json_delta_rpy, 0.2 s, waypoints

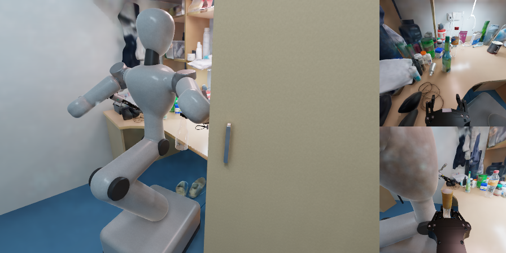R 101 -142 402, 15 99 -7, 98 -16 -10, 22. L 261 412 313, 73 -36 -58, -44 -90 -1, 69. Camera -796 -711 769, 79 47 -39, 51 -86 0

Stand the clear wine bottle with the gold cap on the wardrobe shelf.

{"right": {"position": {"x": -9.8, "y": -8.6, "z": -33.6}, "rotation": {"roll": -0.4, "pitch": 2.0, "yaw": -6.2}, "grip": 0.00}}
